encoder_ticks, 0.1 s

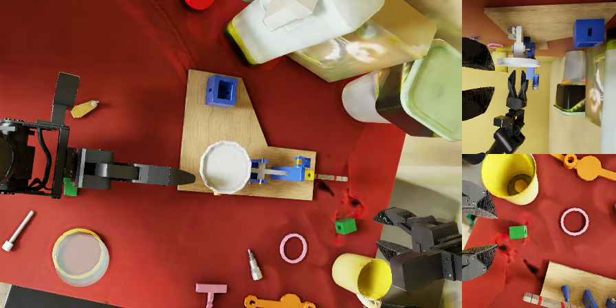R joints 48 -139 -19 -112 -32 11 37, 420 -279 93, 4 3 -100, 89 46 5, 38. L joints -57 57 -93 -74 125 41 -55, 405 118 119, 20 -98 0, 1 1 100, 23. Camera 366 336 868, 12 -35 -93, 28 -89 37
2599,463,1829,777,1685,2174,2470,38,1405,2694,990,1208,3471,2519,1423,23

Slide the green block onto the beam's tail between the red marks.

2635,429,1788,788,1696,2178,2501,39,1405,2694,990,1208,3471,2519,1423,24
